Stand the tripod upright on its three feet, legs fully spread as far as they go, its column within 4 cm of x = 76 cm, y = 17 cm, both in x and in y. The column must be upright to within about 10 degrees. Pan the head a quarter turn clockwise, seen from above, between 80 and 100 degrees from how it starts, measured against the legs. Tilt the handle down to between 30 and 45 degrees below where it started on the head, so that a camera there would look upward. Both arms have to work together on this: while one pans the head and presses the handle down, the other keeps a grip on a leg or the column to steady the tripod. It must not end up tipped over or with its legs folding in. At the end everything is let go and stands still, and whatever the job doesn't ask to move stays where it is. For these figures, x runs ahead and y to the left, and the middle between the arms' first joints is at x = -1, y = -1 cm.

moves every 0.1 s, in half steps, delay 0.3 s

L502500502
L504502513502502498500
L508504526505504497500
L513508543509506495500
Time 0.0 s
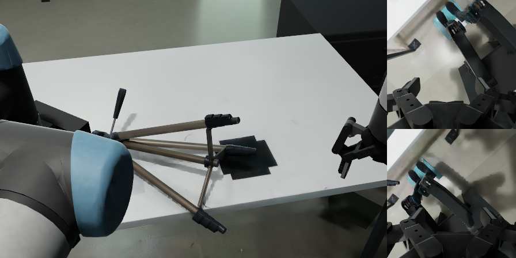C540 R572626367499600502584502446085 L450626346502600502586499449085

L519512556509508495500
L523514569513508494500
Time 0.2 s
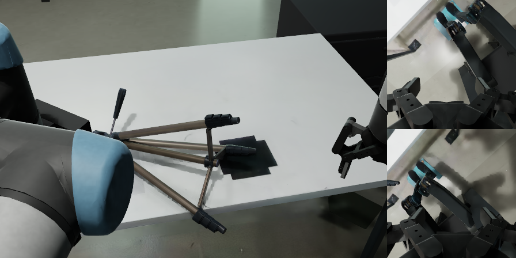C540 R572626367499600502584502446085 L451626348503600504586499448085

L525518579513510494500
L528518588517512493500
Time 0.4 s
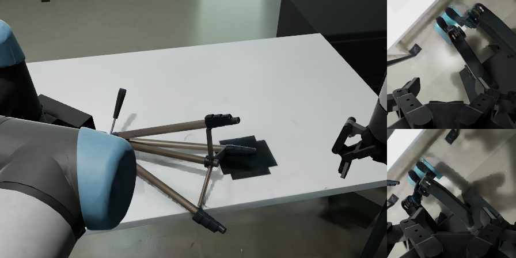C540 R572626367499600502584502446085 L452627353505600507584500446085

L530522596517516493500
L531524603522516492500
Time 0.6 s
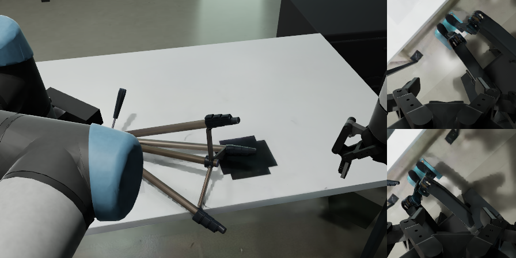C540 R572626367499600502584502446085 L455628360507599512583501444085

L532528609524518492500
L532528613526518492500
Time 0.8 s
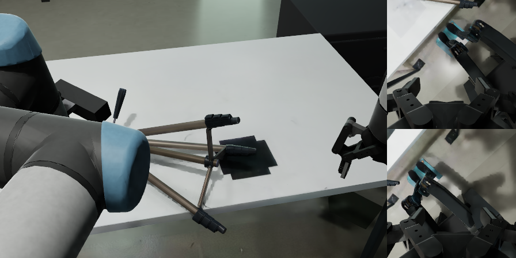C540 R572626367499600502584502446085 L457629369510598517580502440085

L531530615528520493500
L532532613529520495500
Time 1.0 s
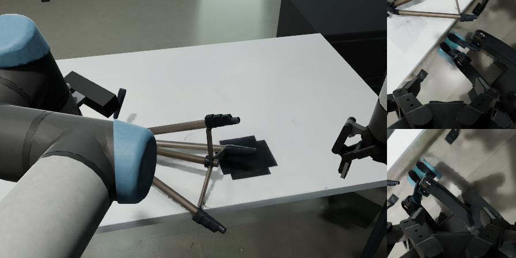C540 R572626367499600502584502446085 L460631379514596524577505436085

L530534611531520495500
L530538609531520495500
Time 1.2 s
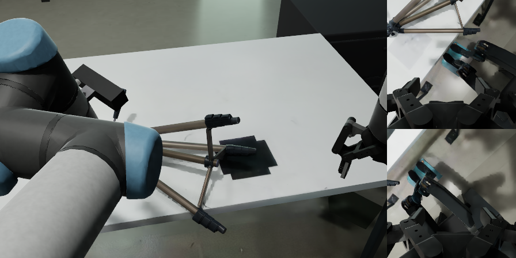C540 R572626367499600502584502446085 L464633389518593531573509432085

L527540604533522495500
L526540598533522497500
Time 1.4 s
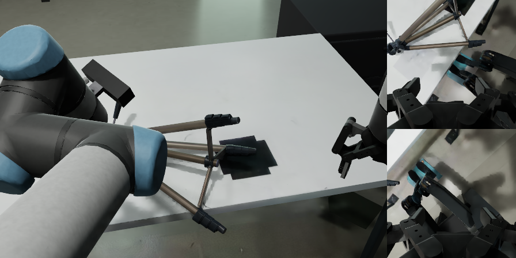C540 R572626367499600502584502446085 L467636400521589540569515429085

L523540589535522500500
L521542583534520502500
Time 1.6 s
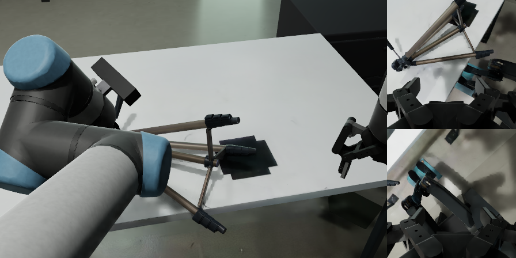C540 R572626367499600502584502446085 L469639410526584547564521427085

L518542574536520502500
L515542565536520504500
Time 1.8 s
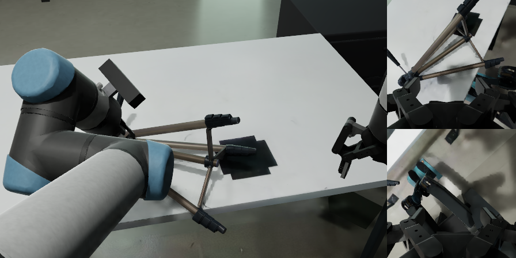C540 R572626367499600502584502446085 L472641418530578554559529425085

L513544555536520504500
L510544546535518506500
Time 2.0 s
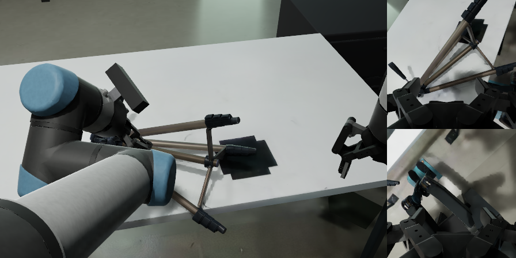C540 R572626367499600502584502446085 L474644426533572561554539426085

L508542536535516506500
L506540527534516506500
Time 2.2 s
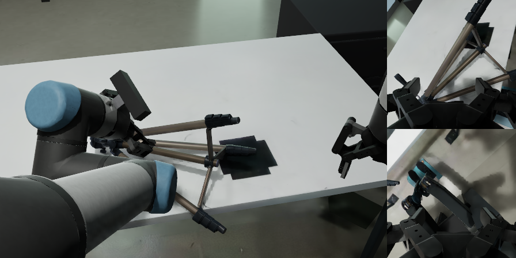C540 R572626367499600502584502446085 L475647431536564567549548427085

L503540519532514505500
L502540512531514507500
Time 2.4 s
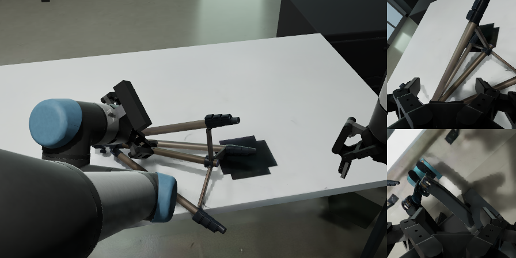C540 R572626367499600502584502446085 L476650435539557573544557431085

L501536506529512507500
L500536500527510509500
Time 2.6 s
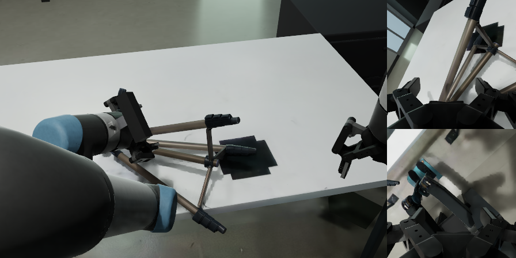C540 R572626367499600502584502446085 L477653437542549576540565436085

L499532496525508506500
L499530494523508508500
